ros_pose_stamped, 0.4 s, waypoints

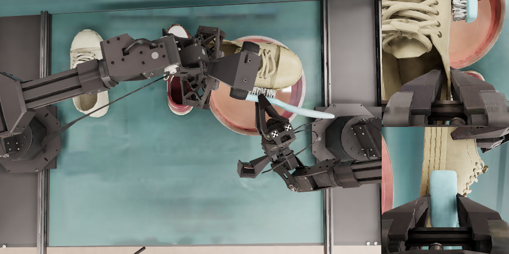R 86 -168 213, 88 46 9, -13 4 99, 31. L 139 -69 242, 4 -44 -90, -97 21 -15, 3. Camera 4 -9 854, 3 0 -100, 0 -100 0
right_pose: {position: {x: 0.0855, y: -0.1681, z: 0.2128}, orientation: {x: 0.321, y: 0.591, z: 0.613, w: 0.414}}
right_gripper: {position: 0.0306}
left_pose: {position: {x: 0.1392, y: -0.0694, z: 0.2415}, orientation: {x: 0.600, y: -0.767, z: 0.191, w: 0.122}}
left_gripper: {position: 0.0035}

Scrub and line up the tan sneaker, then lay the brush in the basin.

right_pose: {position: {x: 0.0894, y: -0.2089, z: 0.2171}, orientation: {x: 0.281, y: 0.624, z: 0.629, w: 0.368}}
right_gripper: {position: 0.0000}
left_pose: {position: {x: 0.1410, y: -0.0678, z: 0.2406}, orientation: {x: 0.601, y: -0.767, z: 0.190, w: 0.120}}
left_gripper: {position: 0.0000}
